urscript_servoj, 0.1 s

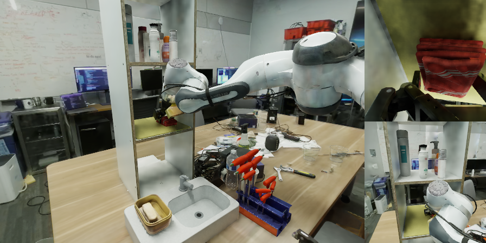R joints -41 67 69 -75 -92 128 41, 870 -21 340, 58 -18 -79, 9 98 -15, 68. Camera 73 432 596, 79 -55 -28, -57 -82 0
servoj([-0.7179, 1.1621, 1.1998, -1.3083, -1.6073, 2.2417, 0.7237])
rq_move(42)

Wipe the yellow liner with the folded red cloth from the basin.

servoj([-0.7492, 1.1544, 1.2064, -1.3393, -1.5979, 2.2425, 0.7089])
rq_move(168)
